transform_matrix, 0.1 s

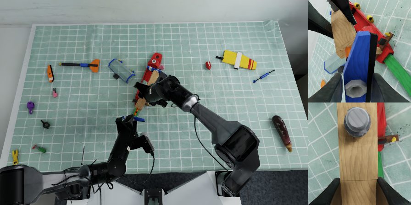R 328 32 144, 22 37 -90, -44 -79 -43, 30. L 227 79 157, 85 -18 -50, -53 -33 -78, 25. Camera 6 0 928, 36 -1 -93, -2 -100 0
right matrix: 0.871 -0.438 0.222 0.328 -0.491 -0.787 0.373 0.032 0.011 -0.434 -0.901 0.144; gripper: 0.030
left matrix: 0.021 -0.528 0.849 0.227 -0.925 -0.332 -0.184 0.079 0.379 -0.782 -0.496 0.157; gripper: 0.025

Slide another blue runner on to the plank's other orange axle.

right matrix: 0.871 -0.438 0.221 0.329 -0.490 -0.787 0.373 0.032 0.011 -0.434 -0.901 0.144; gripper: 0.017
left matrix: 0.048 -0.542 0.839 0.229 -0.919 -0.353 -0.176 0.076 0.392 -0.762 -0.515 0.159; gripper: 0.013
